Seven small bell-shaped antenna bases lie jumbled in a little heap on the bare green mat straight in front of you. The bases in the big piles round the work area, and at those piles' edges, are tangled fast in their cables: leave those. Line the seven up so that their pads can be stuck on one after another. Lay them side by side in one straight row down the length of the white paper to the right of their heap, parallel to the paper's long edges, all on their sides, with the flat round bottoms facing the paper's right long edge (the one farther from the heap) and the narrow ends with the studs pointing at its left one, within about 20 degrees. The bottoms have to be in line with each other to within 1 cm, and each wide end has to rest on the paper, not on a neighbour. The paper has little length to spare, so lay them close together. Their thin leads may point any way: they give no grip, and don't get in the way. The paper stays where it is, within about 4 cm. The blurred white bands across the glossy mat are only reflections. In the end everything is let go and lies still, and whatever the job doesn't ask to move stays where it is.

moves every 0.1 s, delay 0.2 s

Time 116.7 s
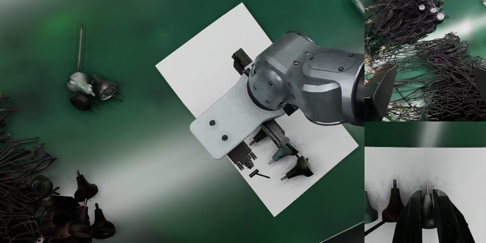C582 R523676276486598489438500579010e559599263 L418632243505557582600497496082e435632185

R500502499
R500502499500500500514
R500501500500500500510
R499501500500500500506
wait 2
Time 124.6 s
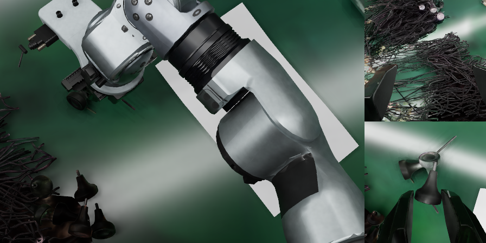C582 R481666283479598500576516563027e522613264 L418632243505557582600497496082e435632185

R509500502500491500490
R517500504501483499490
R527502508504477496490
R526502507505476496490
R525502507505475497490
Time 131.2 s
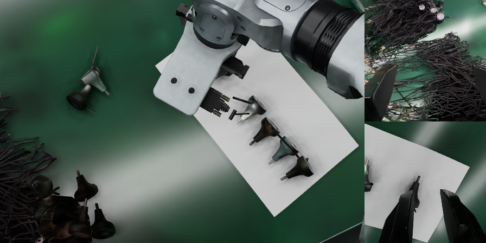C582 R510669289492599487413500549025e545602268 L418632243505557582600497496082e435632185

R476497499505478498500
R477497499506478498500
R478497499506478499500
R478497499506479499500
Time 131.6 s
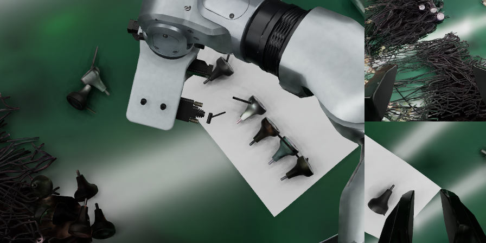C582 R500668288498600491403500524025e536603269 L418632243505557582600497496082e435632185

R480497500506479499500
R482497500506478500500e482503497
R484498500506478500500e484503497
R482497500506478501500
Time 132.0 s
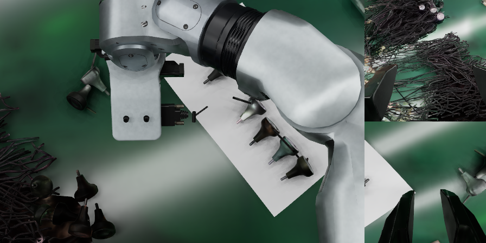C582 R492668286500600496400500497025e529603268 L418632243505557582600497496082e435632185

R484497500505478501500
R486497501505479501500
R492498501504486500500
R495499501504486500500
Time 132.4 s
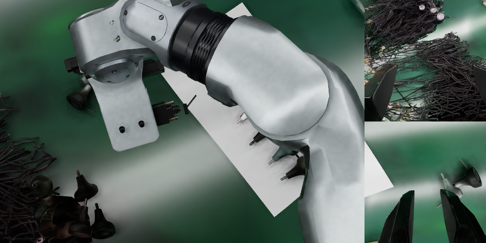C582 R486668285499600502404499471025e523603267 L418632243505557582600497496082e435632185

R493498501504485501500
R493498500504485501500
R494498501504484501500
R493498501505481502500
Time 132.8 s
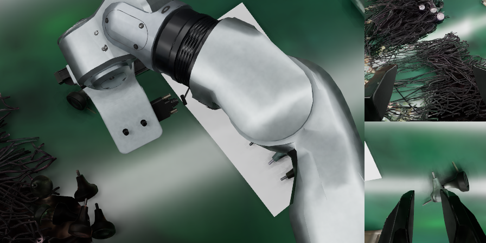C582 R483668285496600505411499455025e521602267 L418632243505557582600497496082e435632185

R494498500505478502500
R495499500505477502500
R497499500505477502500
R499498502505477502500
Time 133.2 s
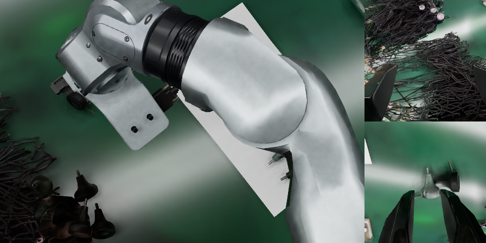C582 R481668284491599508423498436025e520601266 L418632243505557582600497496082e435632185

R500498502504485501500
R500498502502492500500
R500499502
R500498503
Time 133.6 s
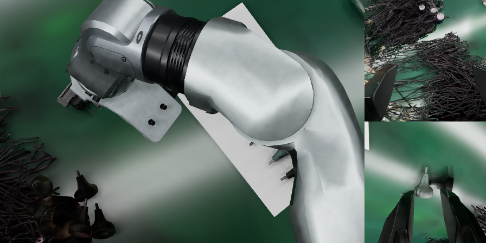C582 R480668284487599508439498421025e520599267 L418632243505557582600497496082e435632185

R499498502
R499498502
R500499502
hold
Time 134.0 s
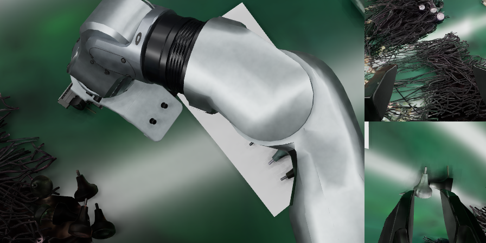C582 R480668284487599508440498420025e520599267 L418632243505557582600497496082e435632185

hold
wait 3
R498508501
R496516502
R497521505
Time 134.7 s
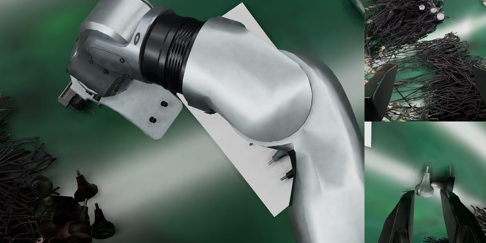C582 R480668284487599509441499420025e519599267 L418632243505557582600497496082e435632185

R499522506
R501518505
R501515504
R502510503
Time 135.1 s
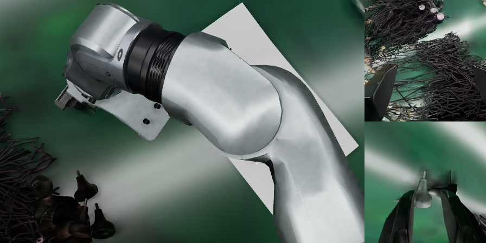C582 R478674285487599508441499419025e516603265 L418632243505557582600497496082e435632185

R502510503
R501509502502500500481
R501509502502500500481
R502509499501500499492
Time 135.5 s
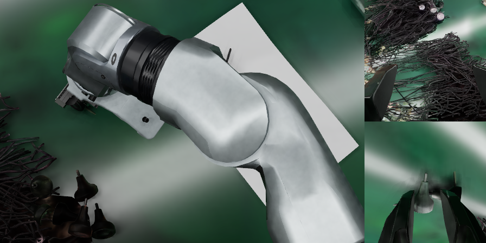C582 R478675285487599508441498420020e514604264 L418632243505557582600497496082e435632185

R503507497500500499495
R503507498500500499495
R502507497499500500495
R503500497
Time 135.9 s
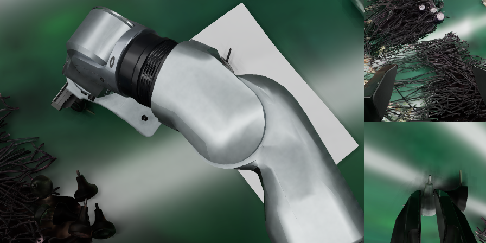C582 R478676286487599510441500419012e514605263 L418632243505557582600497496082e435632185

R503492497
R503480497
R498470494
R498479494
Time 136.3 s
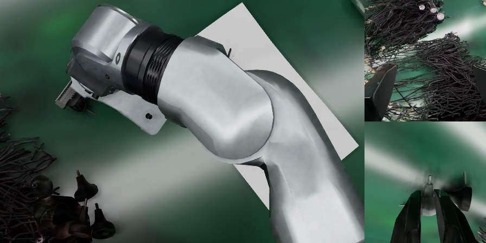C582 R479674287488599511441502419012e515603264 L418632243505557582600497496082e435632185

R498492492
R499499495
R498499497
R499499498
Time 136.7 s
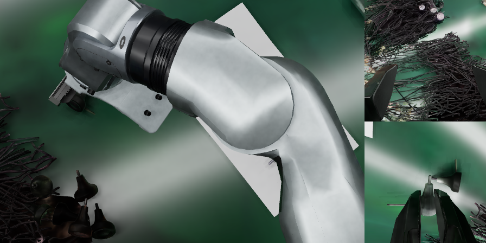C582 R479668286488599510441501419012e517599266 L418632243505557582600497496082e435632185

R499499498
R498499498
R499500499
hold
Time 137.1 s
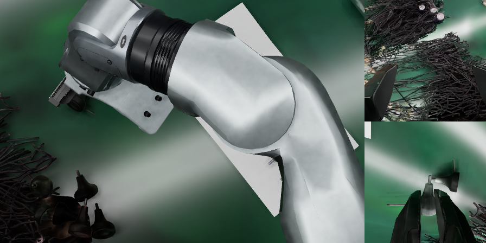C582 R479667286487599510441500419012e517599266 L418632243505557582600497496082e435632185

hold
R510499500500509499490
R519498500500517499490
R524498495498522500490
R522498491497522500490
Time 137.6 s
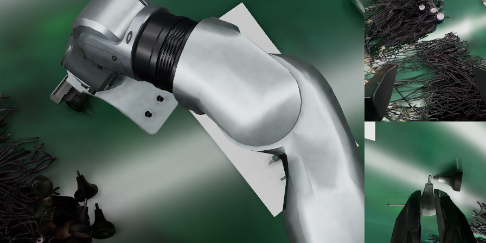C582 R481667287489599512436502424012e520599266 L418632243505557582600497496082e435632185

R520498491497522501490
R519498492497522501490
R519499493497523501490
R519498494498523501490
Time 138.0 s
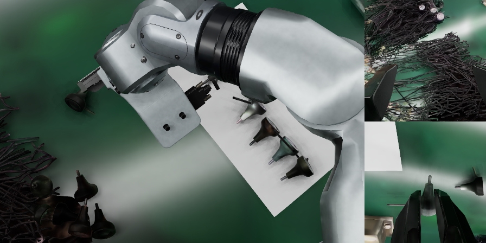C582 R491666287493599514417502445012e531600269 L418632243505557582600497496082e435632185

R519499493498523501490
R519499493498523501490
R518499494497523501490
R517499494497523501490
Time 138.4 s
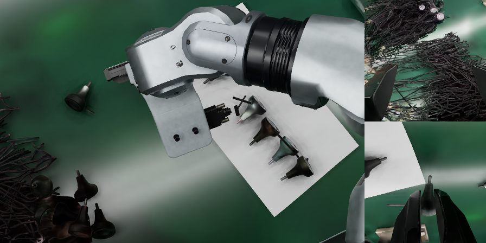C582 R499666286497599514404502471012e540600269 L418632243505557582600497496082e435632185

R516499495498523501490e519508495
R517499496498524501490e519508494
R516499496498523502490
R515497497499523502490
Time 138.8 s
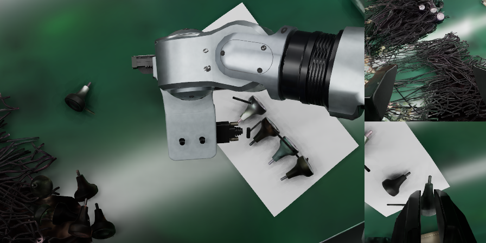C582 R507666285502599512400502499012e547601267 L418632243505557582600497496082e435632185

R515499496499523502490
R514499496498523502490
R514499497498524502490
R513500496498524501490
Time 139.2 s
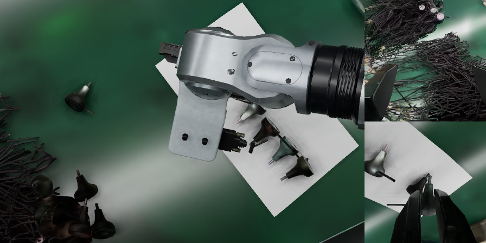C582 R513665285504599511404501528012e553602265 L418632243505557582600497496082e435632185

R512500497499524501490
R511500497499524501490
R510504497499524502490
R508508497499524502490
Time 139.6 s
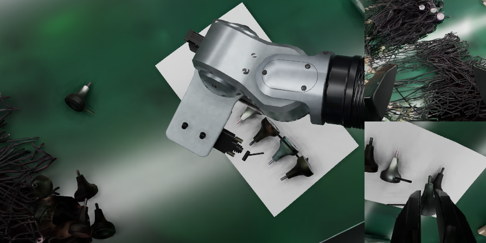C582 R518665284506599508416501554012e555603264 L418632243505557582600497496082e435632185

R504512498499515501490
R500513499500507501490
R500513500
R501512499
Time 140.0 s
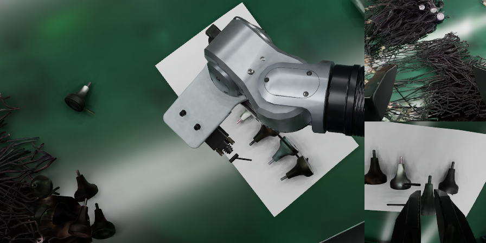C582 R521668284507600505431501572012e556605263 L418632243505557582600497496082e435632185

R501511499
R500510499
R501510500
R501510499
